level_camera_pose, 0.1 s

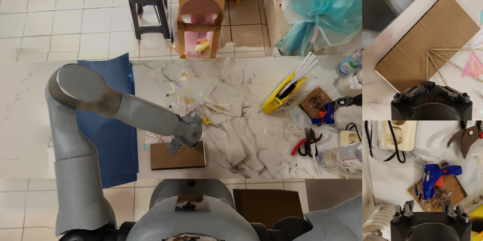R 650 965 318, -1 98 21, -100 -1 -3, 59. L -12 1006 165, 0 100 2, -75 -1 66, 2. Camera 1055, -4 97 25, 100 4 0
R662741330499598521400499497059 L497752291500600502425499566002

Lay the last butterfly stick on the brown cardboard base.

R662741330499598521400499497060 L497753291501600501425500566001
